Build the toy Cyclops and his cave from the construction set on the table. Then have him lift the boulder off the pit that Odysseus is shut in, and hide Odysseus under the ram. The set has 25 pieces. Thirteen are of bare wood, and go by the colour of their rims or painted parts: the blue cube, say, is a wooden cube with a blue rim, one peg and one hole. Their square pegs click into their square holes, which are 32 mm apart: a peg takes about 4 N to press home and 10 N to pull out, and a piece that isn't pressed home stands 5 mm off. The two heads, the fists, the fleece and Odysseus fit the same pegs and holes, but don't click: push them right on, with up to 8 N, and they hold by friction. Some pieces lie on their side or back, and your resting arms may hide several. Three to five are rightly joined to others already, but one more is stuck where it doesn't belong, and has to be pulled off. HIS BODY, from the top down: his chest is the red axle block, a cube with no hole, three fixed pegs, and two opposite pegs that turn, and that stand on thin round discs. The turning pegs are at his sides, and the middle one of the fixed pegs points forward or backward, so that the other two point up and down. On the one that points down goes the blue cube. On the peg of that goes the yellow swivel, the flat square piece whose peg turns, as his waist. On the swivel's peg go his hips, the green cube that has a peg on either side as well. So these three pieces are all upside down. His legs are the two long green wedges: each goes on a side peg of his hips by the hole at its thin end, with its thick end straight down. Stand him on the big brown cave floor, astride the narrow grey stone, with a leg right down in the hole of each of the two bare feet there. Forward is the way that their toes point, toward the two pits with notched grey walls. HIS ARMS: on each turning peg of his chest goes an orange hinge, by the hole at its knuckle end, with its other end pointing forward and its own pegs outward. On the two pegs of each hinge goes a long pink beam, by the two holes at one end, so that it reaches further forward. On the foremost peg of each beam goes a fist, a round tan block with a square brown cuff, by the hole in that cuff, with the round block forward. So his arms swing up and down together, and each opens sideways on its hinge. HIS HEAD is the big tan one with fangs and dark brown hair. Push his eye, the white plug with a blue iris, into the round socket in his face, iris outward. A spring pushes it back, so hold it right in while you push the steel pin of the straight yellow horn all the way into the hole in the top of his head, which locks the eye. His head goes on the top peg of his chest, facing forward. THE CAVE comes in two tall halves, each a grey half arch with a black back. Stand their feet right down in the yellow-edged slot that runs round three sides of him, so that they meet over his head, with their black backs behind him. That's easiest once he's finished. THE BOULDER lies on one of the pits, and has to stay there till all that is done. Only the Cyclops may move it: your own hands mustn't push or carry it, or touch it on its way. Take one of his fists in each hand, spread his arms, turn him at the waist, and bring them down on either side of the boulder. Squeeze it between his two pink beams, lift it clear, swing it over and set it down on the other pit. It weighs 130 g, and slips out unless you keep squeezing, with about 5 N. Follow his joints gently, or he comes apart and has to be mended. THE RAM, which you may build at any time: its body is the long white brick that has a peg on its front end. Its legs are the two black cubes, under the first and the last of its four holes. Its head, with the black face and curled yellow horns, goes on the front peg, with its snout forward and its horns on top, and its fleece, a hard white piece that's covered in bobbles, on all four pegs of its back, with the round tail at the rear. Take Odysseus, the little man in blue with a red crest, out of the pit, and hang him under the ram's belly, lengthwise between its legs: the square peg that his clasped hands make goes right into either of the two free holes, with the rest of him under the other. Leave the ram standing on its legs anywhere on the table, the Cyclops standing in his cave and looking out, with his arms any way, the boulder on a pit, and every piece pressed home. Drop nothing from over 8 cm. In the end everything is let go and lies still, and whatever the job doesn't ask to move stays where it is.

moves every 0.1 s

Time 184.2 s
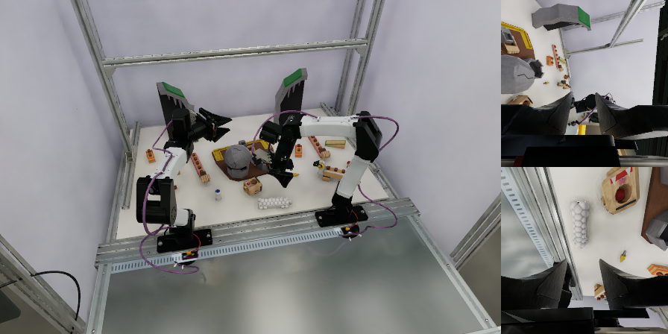C543 R530719462475596490492509599065 L480670492566506575518402492047

R478529494508504502500
R480523498508504503500
R482521502507505503500
R485519504506504503500
